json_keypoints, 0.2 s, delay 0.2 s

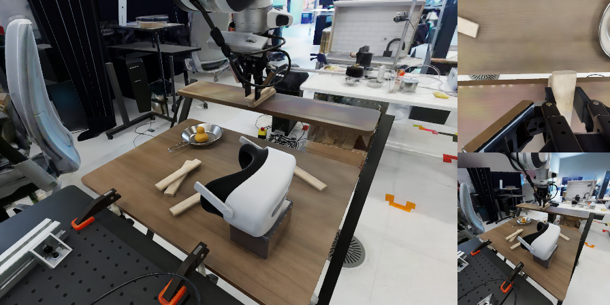R 750 30 168, 13 6 -99, -6 100 5, 24. Camera 196 -318 404, 65 52 -55, 60 -80 -4
{"arm": {"points": [734.2, 22.5, 286.6, 751.5, 8.2, 166.7, 748.8, 51.7, 169.1]}}

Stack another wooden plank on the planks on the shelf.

{"arm": {"points": [737.4, 22.3, 288.2, 754.2, 20.0, 168.9, 753.0, 39.9, 170.1]}}
